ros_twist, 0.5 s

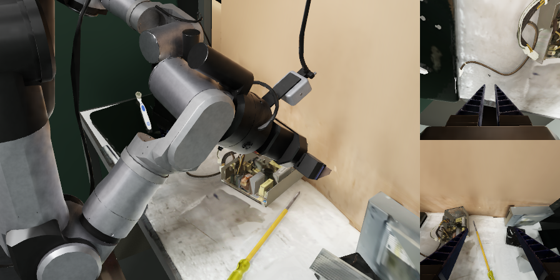R 440 -218 226, 81 12 -57, 14 -99 0, 103. L 322 100 50, 1 0 -100, 32 -95 0, 24. Camera 9 -743 716, 35 74 -57, 90 -43 0

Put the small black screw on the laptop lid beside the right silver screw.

right_twist: {linear: {x: 0.000, y: 0.000, z: 0.000}, angular: {x: 0.00, y: 0.00, z: 0.00}}
right_gripper: {position: 0.103}
left_twist: {linear: {x: 0.001, y: 0.003, z: -0.017}, angular: {x: 0.00, y: 0.00, z: -0.05}}
left_gripper: {position: 0.023}
